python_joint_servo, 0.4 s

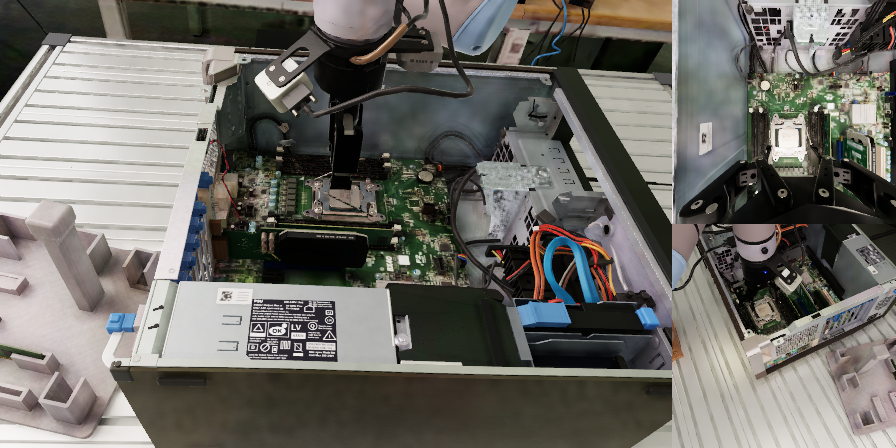R joints 56 -106 140 -125 -88 56, 335 -60 84, 0 0 -100, 100 0 0, 64. Camera 810 -105 492, -67 7 -73, 2 100 8
arm.servo_j([0.976, -1.842, 2.441, -2.179, -1.544, 0.984])
arm.gripper.move(0.064)

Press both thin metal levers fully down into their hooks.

arm.servo_j([0.989, -1.837, 2.449, -2.192, -1.546, 0.997])
